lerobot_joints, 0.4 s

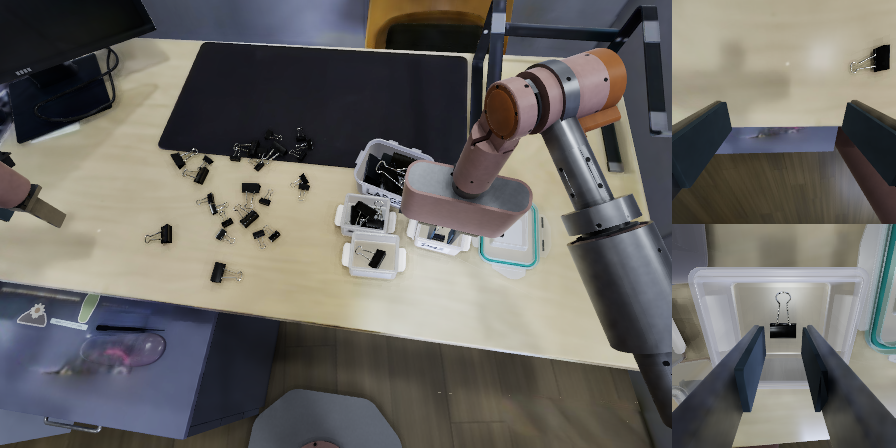R joints 144 -87 -122 -58 28 105 35, 522 -199 29, 1 0 -100, -16 -99 0, 25. L joints -113 -86 103 -110 -12 132 -18, 448 407 128, -1 0 -100, -1 -100 0, 78. Camera 293 -95 569, 39 11 -91, 13 -99 -6
{"right_j1.pos": 144.3, "right_j2.pos": -87.0, "right_j3.pos": -121.7, "right_j4.pos": -58.5, "right_j5.pos": 27.9, "right_j6.pos": 105.4, "right_j7.pos": 35.3, "right_grip.pos": 31, "left_j1.pos": -113.4, "left_j2.pos": -85.9, "left_j3.pos": 103.3, "left_j4.pos": -109.8, "left_j5.pos": -12.2, "left_j6.pos": 131.5, "left_j7.pos": -18.0, "left_grip.pos": 100}

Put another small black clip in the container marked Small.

{"right_j1.pos": 146.4, "right_j2.pos": -86.9, "right_j3.pos": -120.6, "right_j4.pos": -61.8, "right_j5.pos": 28.6, "right_j6.pos": 110.6, "right_j7.pos": 35.9, "right_grip.pos": 31, "left_j1.pos": -113.4, "left_j2.pos": -85.9, "left_j3.pos": 103.3, "left_j4.pos": -109.8, "left_j5.pos": -12.2, "left_j6.pos": 131.5, "left_j7.pos": -18.0, "left_grip.pos": 100}
